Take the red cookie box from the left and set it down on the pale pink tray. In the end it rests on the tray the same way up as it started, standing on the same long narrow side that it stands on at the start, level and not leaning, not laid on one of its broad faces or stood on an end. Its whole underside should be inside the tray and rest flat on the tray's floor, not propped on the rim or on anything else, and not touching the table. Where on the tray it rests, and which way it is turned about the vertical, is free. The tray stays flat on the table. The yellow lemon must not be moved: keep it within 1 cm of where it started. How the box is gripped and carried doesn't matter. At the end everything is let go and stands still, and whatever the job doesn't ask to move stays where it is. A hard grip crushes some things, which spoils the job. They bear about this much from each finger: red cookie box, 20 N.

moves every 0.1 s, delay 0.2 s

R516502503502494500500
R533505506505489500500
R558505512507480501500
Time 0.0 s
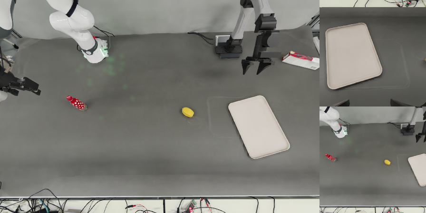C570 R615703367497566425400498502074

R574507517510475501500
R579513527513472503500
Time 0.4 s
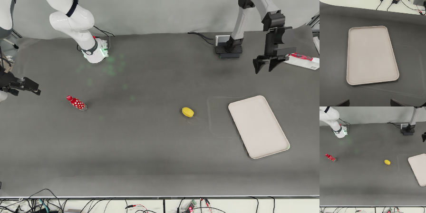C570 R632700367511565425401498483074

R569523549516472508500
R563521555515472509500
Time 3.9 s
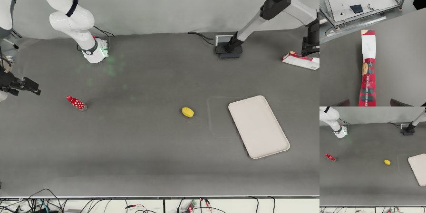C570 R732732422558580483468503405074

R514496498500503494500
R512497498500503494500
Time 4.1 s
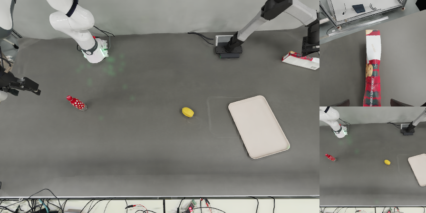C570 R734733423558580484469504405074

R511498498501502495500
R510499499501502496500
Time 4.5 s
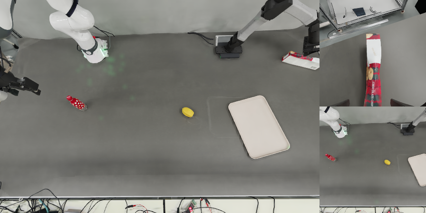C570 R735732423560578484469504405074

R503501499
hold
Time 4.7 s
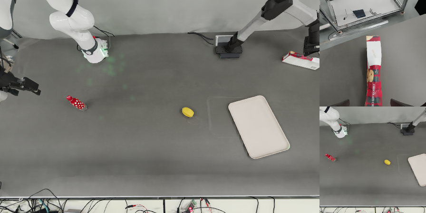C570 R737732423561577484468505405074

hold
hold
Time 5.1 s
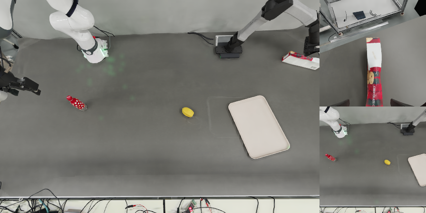C570 R738732422562576483467506406074

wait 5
R505507498499500499500
R511513496499499498500
R515521494
R515527493
R514529494
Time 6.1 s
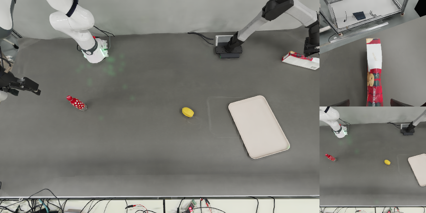C570 R739734422563576483467506406074

R514529493
R512529493
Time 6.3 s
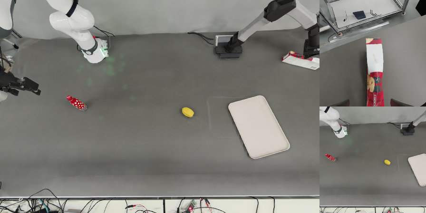C570 R742739422563576484467507406074

R511531493499500500500
R506529494
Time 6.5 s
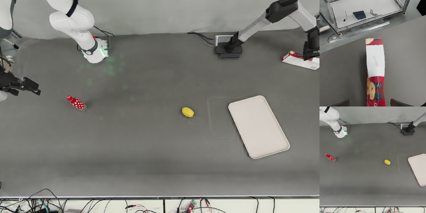C570 R744742421563576484468507406074

R503526494499500502500
R501516495499500501495
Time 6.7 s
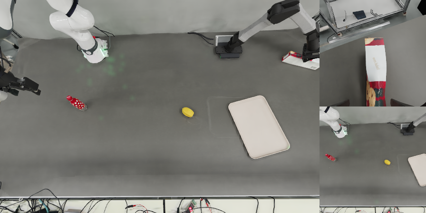C570 R746748421563576484468507406074

R499508495499500501495
R499503495499500500492
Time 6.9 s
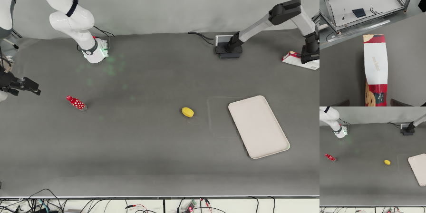C570 R747751420562577484468507406074

R499502495499500500492
R499501495499500500495
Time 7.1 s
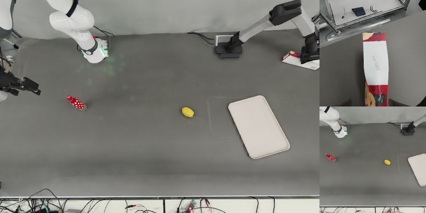C570 R747752420562577484468507406066

R499502495499500500492
R499502496499500500492
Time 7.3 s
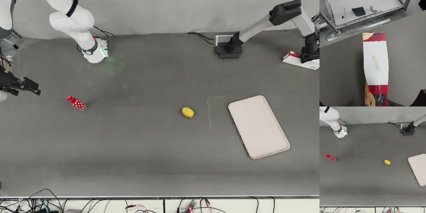C570 R747752420562577484468507406057

R499502497499500500492
R499502499499499500492
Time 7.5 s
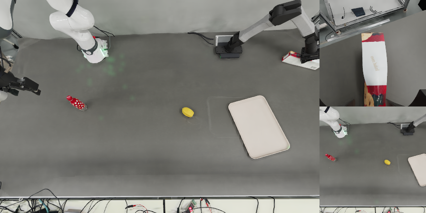C570 R747752420562577484467507406049

R498503500499499501492
R497503501500500501492
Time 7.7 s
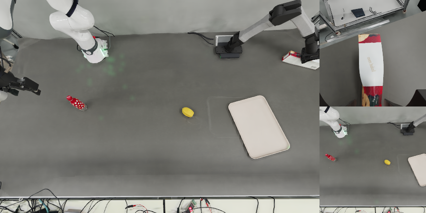C570 R747752419562576484467506406044

R497503501500500501495
R497503501500500501492
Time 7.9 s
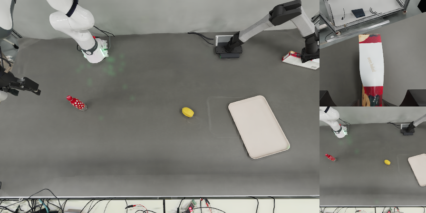C570 R747752419562576484468506405038

R497503501500500501492
R497503501500500501495
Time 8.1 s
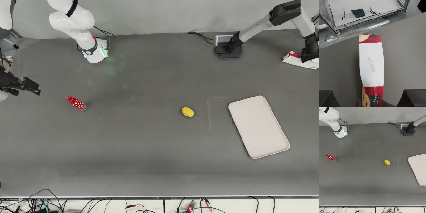C570 R747752419562576484468506405033

R497503501500500501492
R497503501500500501495
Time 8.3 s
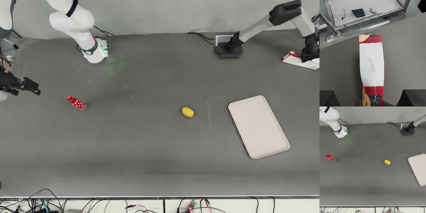C570 R747752419563576484468506405031

R497503500500500501495
R492491502501500504506
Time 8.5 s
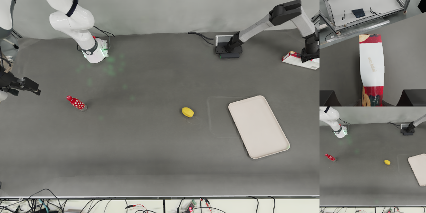C570 R747752419563576484468506405031

R487479503501500506500
R492466502500500504500
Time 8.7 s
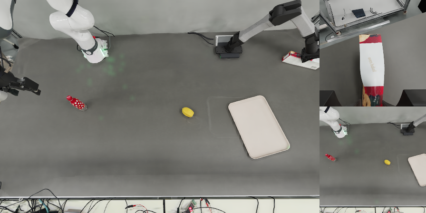C570 R747752419563576484468506405031

R498454500500500500500
R501456500
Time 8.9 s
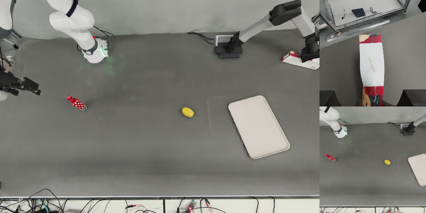C570 R747752419562577484468506405031

R503460499499501497500
R502464499499501496500
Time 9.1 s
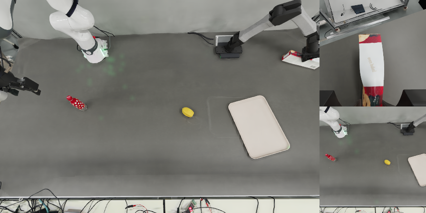C570 R746750419559579485468506405031

R502465499499501496500
R503465499498501496500
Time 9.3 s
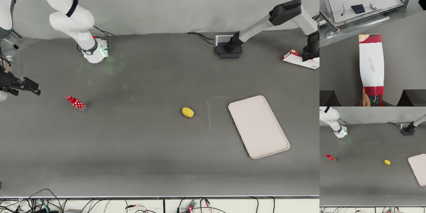C570 R746749420559579485468506405031

R503465499498501495500
R504467499498501495500
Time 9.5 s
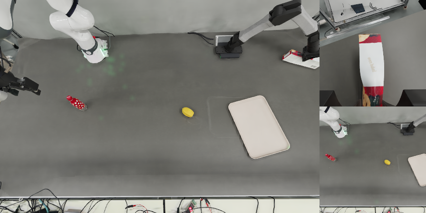C570 R746750420559580485468506405031

R504474500499500495500
R503488500
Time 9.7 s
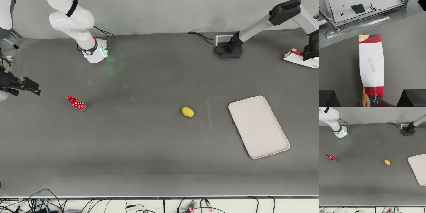C570 R746746420559579485468506405031

R500502501
R497510501
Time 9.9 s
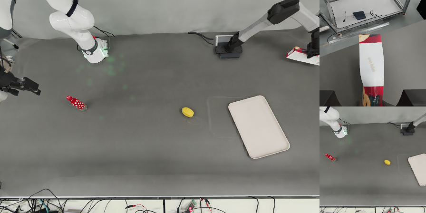C570 R747739419563576484468506405031

R498510501
R498509501
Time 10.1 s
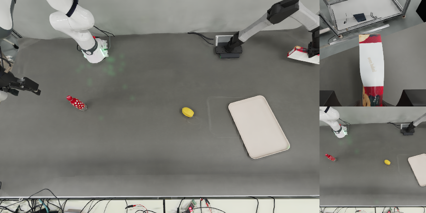C570 R747738419564575484468506405031

R499509501
R499509501
